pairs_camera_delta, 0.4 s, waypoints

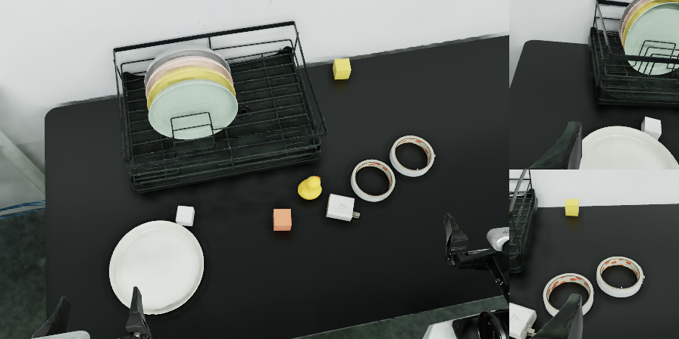R 355 76 733, -10 -67 74, 99 -10 4, 100. L -221 190 671, -6 -71 71, 99 -15 -7, 100. Camera 934, 0 -41 -91

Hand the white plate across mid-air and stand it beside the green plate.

L: position x=-7 y=-4 z=+2 rotation rx=-11.2 ry=-2.2 rz=+0.3 grip=-57
